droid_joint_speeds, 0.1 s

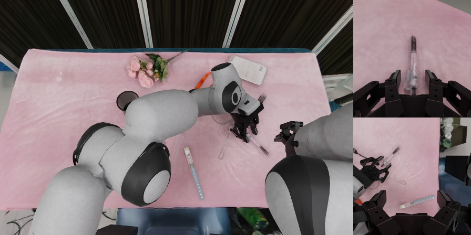R joints 0 -42 0 -152 -1 113 45, 338 -252 329, 4 -1 -100, -100 -1 -4, 85. L joints -19 63 -24 -73 -26 121 73, 488 -281 21, -49 -51 -71, -72 69 0, 42. Camera 225 -3 866, 35 3 -94, 8 -100 0

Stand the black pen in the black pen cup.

[0.00, 0.00, 0.00, 0.00, 0.00, 0.00, 0.00, 0.00, 0.00, 0.02, 0.00, 0.02, -0.01, -0.03, -0.03, 0.98]
